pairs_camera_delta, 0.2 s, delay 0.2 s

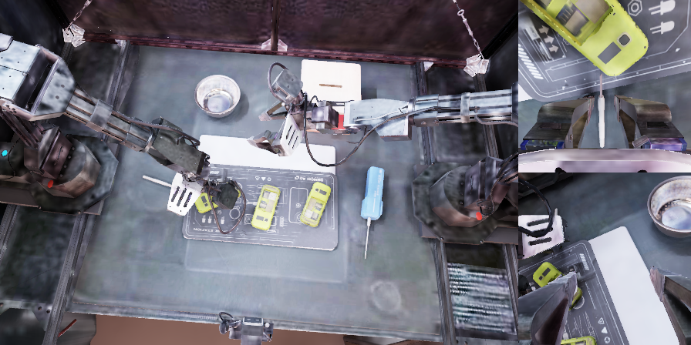R -3 -95 788, -81 1 59, 37 -77 52, 64. L -189 44 890, -25 28 93, -34 87 -36, 22. Camera 865, 2 -37 -93

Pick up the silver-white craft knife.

R: position x=+0 y=+0 z=+0 rotation rx=+0.1 ry=+0.0 rz=+0.0 | L: position x=-2 y=+0 z=+2 rotation rx=+0.1 ry=-0.6 rz=-0.1 grip=-3
